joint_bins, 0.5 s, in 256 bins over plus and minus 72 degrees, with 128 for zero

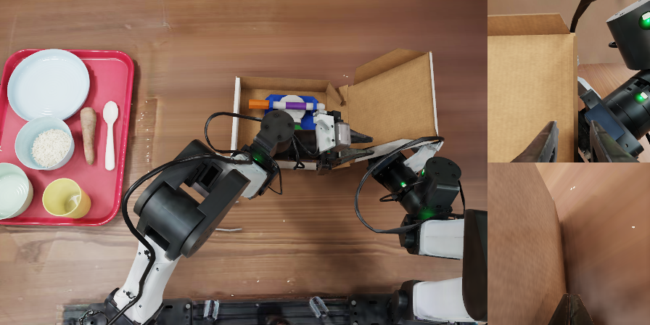R joints -7 92 10 54 -27 46, 326 -222 65, 84 33 -44, -17 -60 -78, 0. L joints -43 129 60 69 52 1, 297 -182 151, -5 -100 1, -100 5 -1, 22. Camera 45 44 905, 29 0 -96, -2 -100 -1

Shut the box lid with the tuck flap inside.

128 129 128 130 128 128 0 137 122 116 134 137 129 61
